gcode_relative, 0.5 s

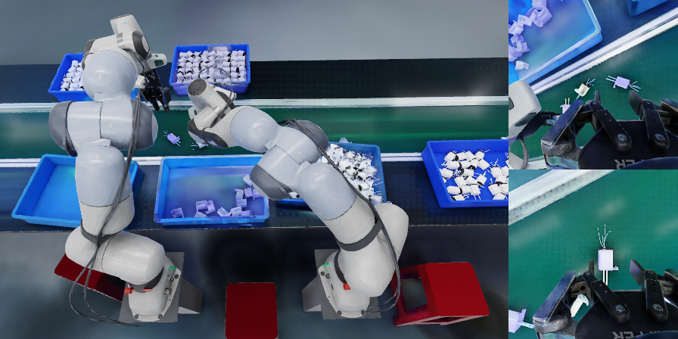R 613 112 74, 27 -15 -95, -44 -90 1, 60. L 600 343 207, -32 -16 -94, 39 88 -28, 50. Camera -187 -21 1097, 49 0 -87, -2 -100 -1

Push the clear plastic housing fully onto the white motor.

T1 G91 G1 X-0.3 Y-3.7 Z30.4 A0.0 B-0.1 C0.1 S60.4
T2 G91 G1 X0.0 Y0.0 Z0.0 A0.0 B0.0 C0.0 S50.2
